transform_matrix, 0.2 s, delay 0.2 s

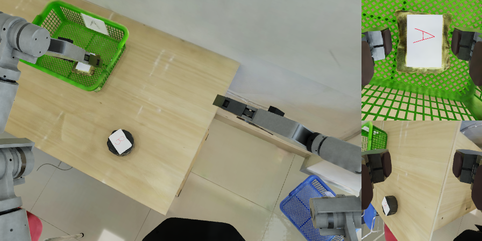R 595 -54 855, 47 61 -64, -9 -69 -72, 101. L 776 474 743, 33 -5 -94, -18 -98 -1, 101. Camera 273 26 1712, 30 7 -95, 10 -99 -4
right matrix: 0.878 -0.085 0.471 0.595 -0.395 -0.685 0.612 -0.054 0.270 -0.723 -0.635 0.855; gripper: 0.101
left matrix: 0.927 -0.176 0.331 0.776 -0.168 -0.984 -0.052 0.474 0.335 -0.007 -0.942 0.743; gripper: 0.101

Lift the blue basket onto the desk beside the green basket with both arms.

right matrix: 0.878 -0.085 0.471 0.595 -0.395 -0.685 0.612 -0.054 0.271 -0.723 -0.635 0.855
left matrix: 0.919 -0.169 0.358 0.764 -0.160 -0.986 -0.054 0.478 0.362 -0.007 -0.932 0.808
